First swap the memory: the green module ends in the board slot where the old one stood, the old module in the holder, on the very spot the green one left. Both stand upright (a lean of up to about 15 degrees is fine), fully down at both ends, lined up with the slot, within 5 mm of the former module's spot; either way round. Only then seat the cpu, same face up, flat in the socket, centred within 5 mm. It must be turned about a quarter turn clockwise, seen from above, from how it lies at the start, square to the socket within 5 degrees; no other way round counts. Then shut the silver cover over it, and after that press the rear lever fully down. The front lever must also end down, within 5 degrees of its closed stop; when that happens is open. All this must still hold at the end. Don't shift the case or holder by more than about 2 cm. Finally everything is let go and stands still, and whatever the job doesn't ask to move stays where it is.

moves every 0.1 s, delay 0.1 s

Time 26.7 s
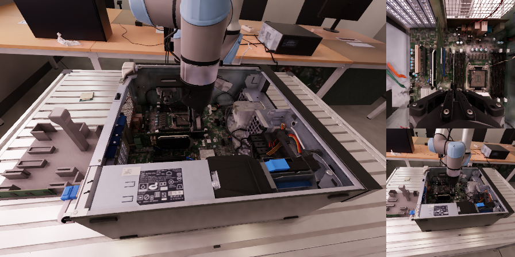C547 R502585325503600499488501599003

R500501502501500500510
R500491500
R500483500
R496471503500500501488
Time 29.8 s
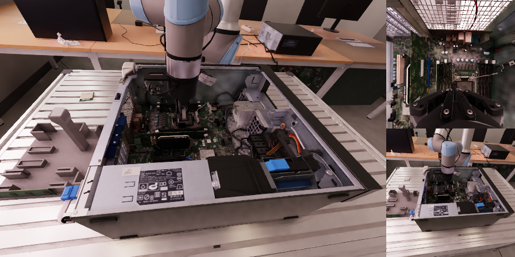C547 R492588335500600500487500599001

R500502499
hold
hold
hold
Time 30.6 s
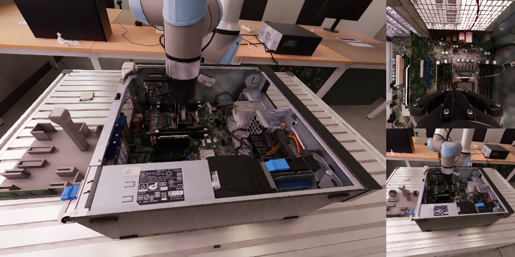C547 R491587334501600500487500599011

R464433474
R458421470
R452415467
R448413465
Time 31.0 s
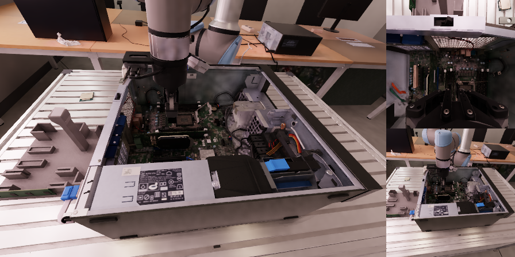C547 R483571328500600500488500599014

R441419460
R435426456
R427443451
R421457446
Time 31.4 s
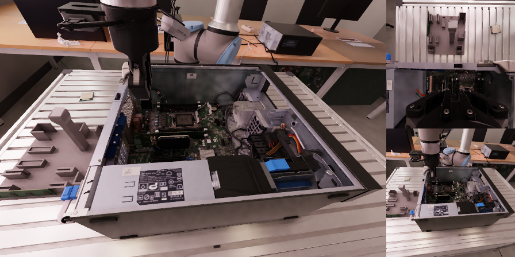C547 R468552318500600500488500599014

R416477443500501500500
R414494441
R413510441
R413522441
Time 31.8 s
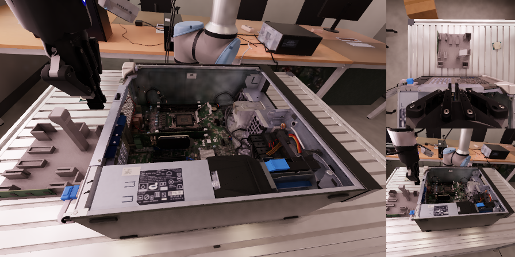C547 R448547304500600500489500599014

R415534442
R418543444
R426556449
R433565454
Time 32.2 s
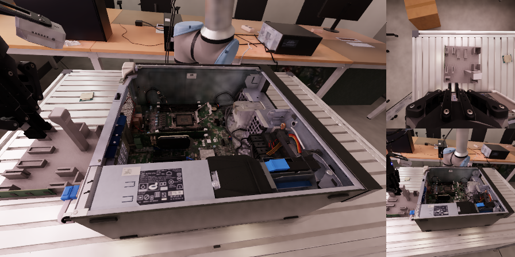C547 R428556290500600500489500599014

R449567465
R462566474499501500500
R476555483
R486545490
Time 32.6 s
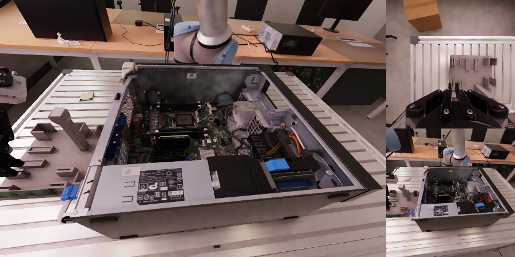C547 R416572282500600500489500599014

R493533494
R497524498
R499515499
R500509500
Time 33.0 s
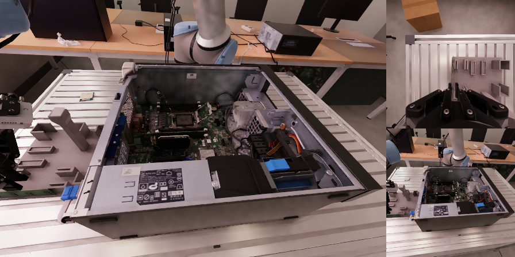C547 R415579281500600500490500599014

R500505500
R500503500
hold
hold
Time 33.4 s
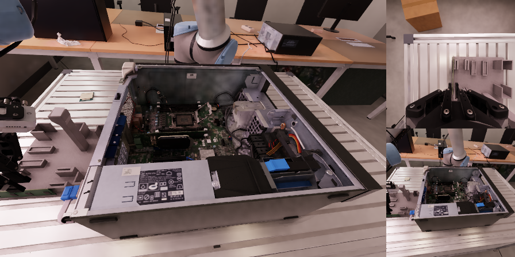C547 R415580281500600499490500599014

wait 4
R500505500
R499511500
R499516500
R499520500501501500500
R499520500
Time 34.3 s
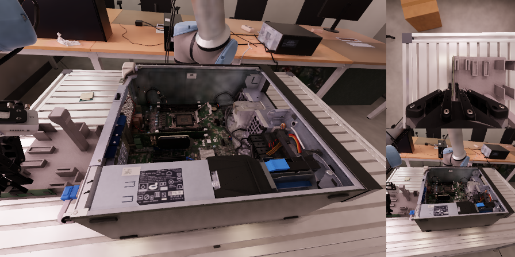C547 R414583281500600500490500599014

R499520500
R499517500
R500515500
R500511500
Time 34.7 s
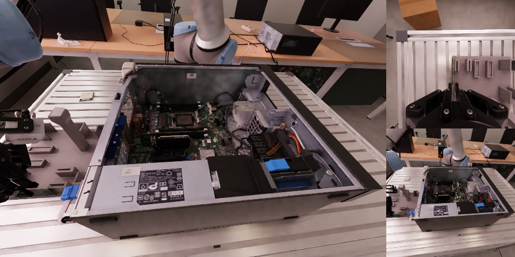C547 R414588281500600500491500600014

R500507500
R500504500
R501503500
R501501500500500500486
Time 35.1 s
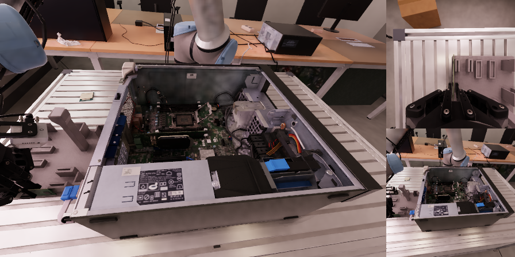C547 R414589281500600500491500600014

R501500500500500500486
R501499500500500500486
hold
hold
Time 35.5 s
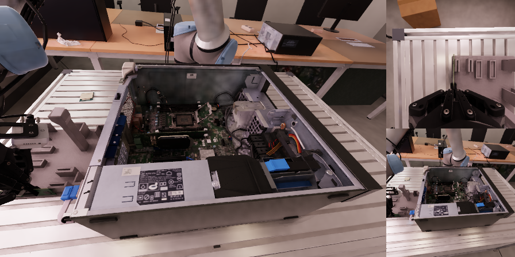C547 R414590281500600500491500600003

hold
R500491500
R500483500
R499473500501500500497
R498465500
R495469509502500500497
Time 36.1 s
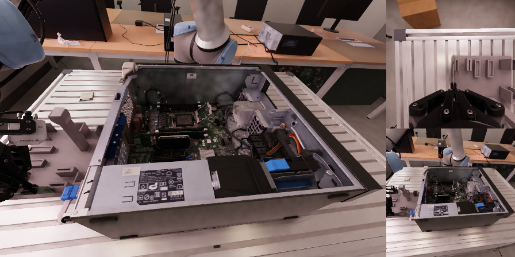C547 R414586281500600501491499600003

R491475517503500501497
R489484522
R486490526
R489497522
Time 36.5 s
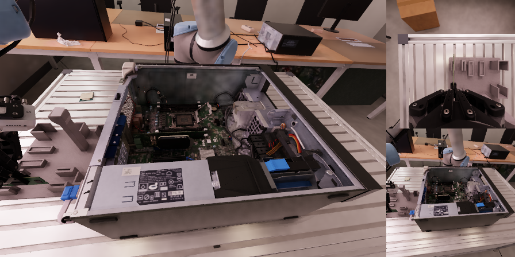C547 R413580285500600503491497600003

R491502517
R494503511
R496502506
R497501503
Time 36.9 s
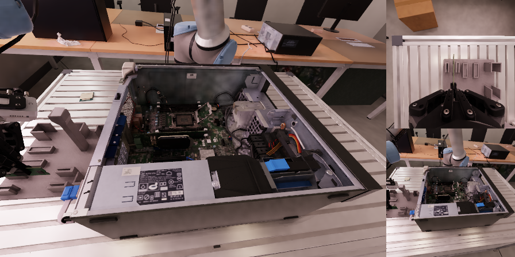C547 R411581289500600504491496599003

R498500502
R498500501
R498499501
R498499501
R498499500
R498499500
R498499500
R498499500
R498499500
R498499500
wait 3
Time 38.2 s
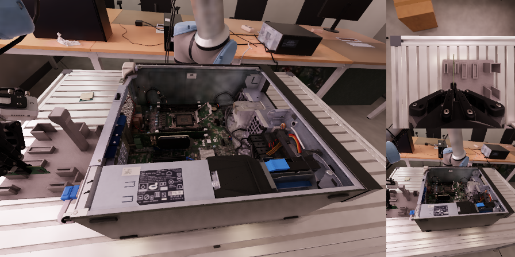C547 R411581289500600504491496599003

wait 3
R500506500
R500512500501500499497
R500519500
R501526501
R501525502
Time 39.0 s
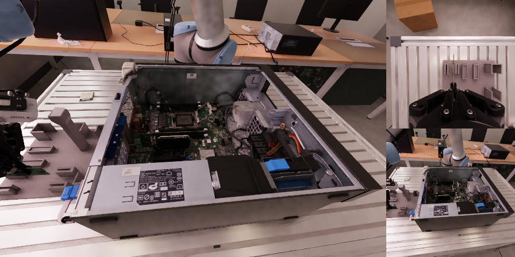C547 R410582289499600504491496599003

R501522504
R501518504
R501515504
R501511503
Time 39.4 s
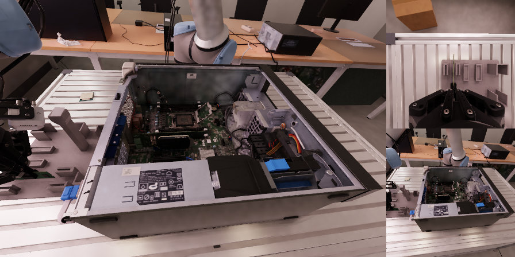C547 R410587289500600504491496599003

R501509503
R501506502
R501505502
R501504502
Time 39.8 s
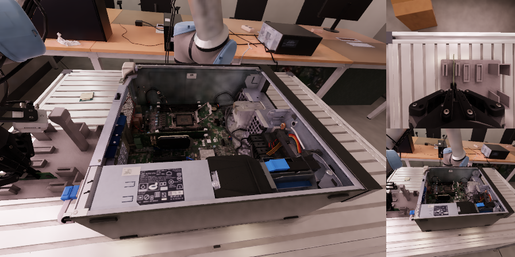C547 R410589290500600504491496599003

R501503501
R501503501
R501503501
R501503501
R501503501
R501503501
R501502501
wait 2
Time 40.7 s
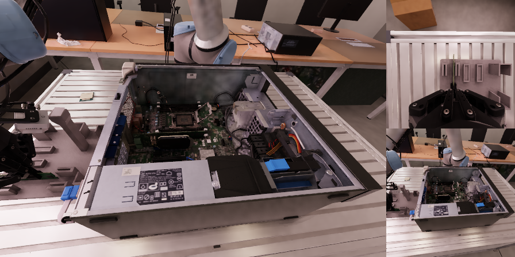C547 R410590290500600504491496599003

hold
hold
R500499500500500500514
R500499500500500500512
R500499500500500500512
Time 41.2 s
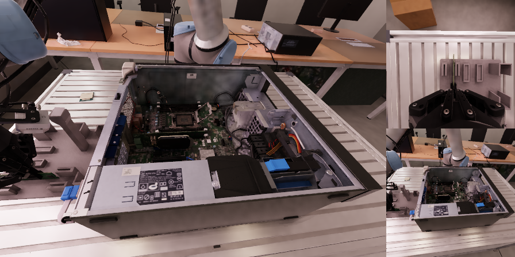C547 R410590290500600505491496599003

R500499500500500500512
R500493499
R500488499499500500500
R500479499498500500500
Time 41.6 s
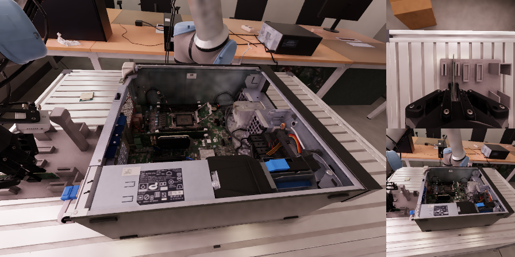C547 R411589290501600505491495599015

R499471498496500500500
R499470499496500500500
R499471499496500500500
R499476499497500501500
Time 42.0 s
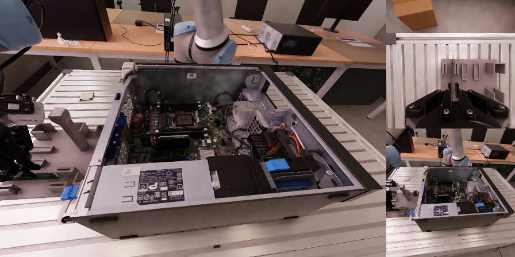C547 R411583290501600502491498600015

R499480499
R499486499
R499490499
R499494499
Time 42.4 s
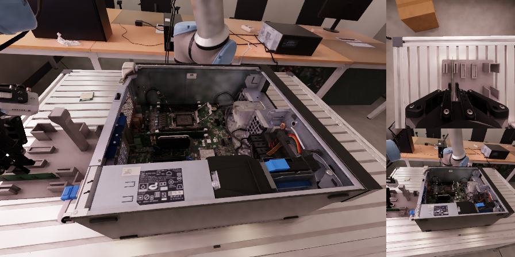C547 R411580290500600501491499600015

R499496499
R499497499
R499498499
R499498499
R499498499
R499498499
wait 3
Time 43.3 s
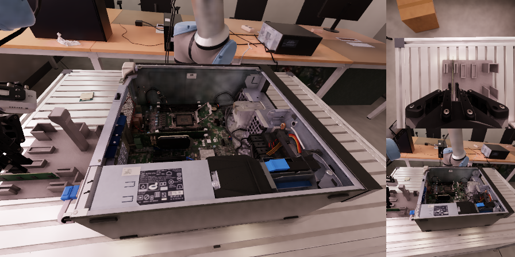C547 R410578290500600501491499600015

hold
hold
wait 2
R500496507500503499540
R499491513500507500540
